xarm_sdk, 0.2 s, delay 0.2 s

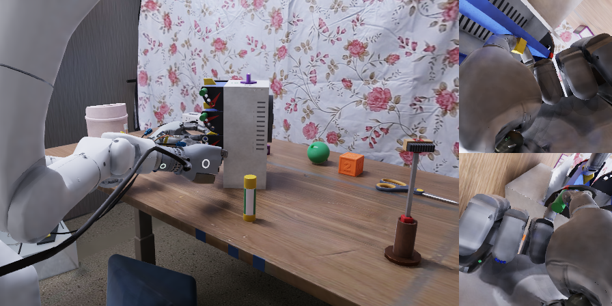R 451 13 111, 70 67 -25, -52 71 47, 12, tips -53 -158 226, -52 -177 226, -25 -142 131, -7 -151 124, 12 -154 121. L 529 85 123, 58 -80 -14, 81 59 0, 8, tips -49 156 222, -50 173 224, -20 145 129, -1 149 124, 18 154 119. Camera -250 -674 394, 72 63 -28, 66 -75 0
right.set_servo_cartesian([451.4, 13.3, 110.9, 118.1, 57.6, 158.2])
right.set_gripper_position(107)
right.move_thumb(-53.3, -157.6, 226.1)
right.move_index(-52.4, -177.2, 226.5)
right.move_middle(-25.5, -142.3, 130.9)
right.move_ring(-7.0, -150.6, 123.7)
right.move_little(12.3, -154.4, 120.8)
left.set_servo_cartesian([529.1, 85.3, 122.9, 179.7, 82.0, 125.7])
left.set_gripper_position(69)
left.move_thumb(-49.0, 156.2, 222.4)
left.move_index(-50.1, 173.2, 223.9)
left.move_middle(-20.3, 145.4, 129.0)
left.move_ring(-1.0, 148.7, 123.5)
left.move_little(18.0, 153.6, 118.7)

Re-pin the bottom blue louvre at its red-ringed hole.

right.set_servo_cartesian([454.1, 15.7, 110.9, 118.1, 57.5, 158.2])
right.set_gripper_position(252)
right.move_thumb(-53.3, -157.5, 226.2)
right.move_middle(-25.5, -142.4, 130.7)
right.move_ring(-7.0, -150.6, 123.8)
left.set_servo_cartesian([528.5, 85.0, 121.9, 179.7, 81.9, 125.7])
left.set_gripper_position(237)
left.move_thumb(-53.4, 147.4, 226.0)
left.move_index(-52.3, 179.5, 225.9)
